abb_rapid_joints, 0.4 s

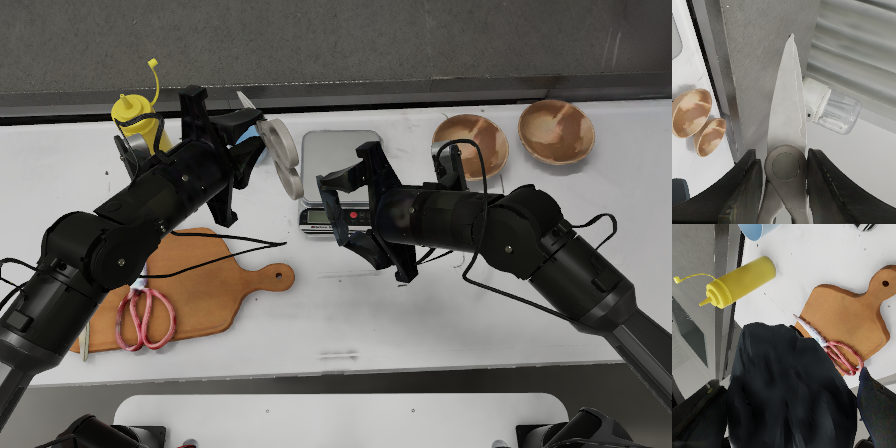R joints 38 75 -70 26 43 81, 258 -5 288, 36 70 -62, -64 -30 -71, 74. L joints -26 67 -62 -19 21 -89, 331 93 350, 78 -52 -36, 45 5 89, 25. Camera -3 -4 863, 39 1 -92, -1 -100 -1
T_ROB_R: MoveAbsJ [37.7,75.1,-70.0,25.8,43.1,80.9], vmax, fine, tool0;
T_ROB_R: g_MoveTo 73.6;
T_ROB_L: MoveAbsJ [-26.2,66.7,-62.5,-18.8,20.9,-88.7], vmax, fine, tool0;
T_ROB_L: g_MoveTo 24.8;

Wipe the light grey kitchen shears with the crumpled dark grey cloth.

T_ROB_R: MoveAbsJ [39.6,73.7,-56.9,23.0,32.6,62.2], vmax, fine, tool0;
T_ROB_R: g_MoveTo 32.8;
T_ROB_L: MoveAbsJ [-24.5,66.5,-62.0,-24.3,21.7,-83.6], vmax, fine, tool0;
T_ROB_L: g_MoveTo 0.0;
